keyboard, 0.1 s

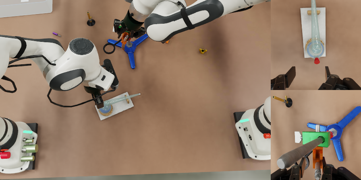R -66 884 577, -37 93 3, 92 37 -9, 38. L -181 937 301, -7 98 -17, 39 -13 -91, 65. Camera 1067, -2 94 34, 100 2 0

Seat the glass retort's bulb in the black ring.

R> x1 L> d1 f1 s4 i1 e1
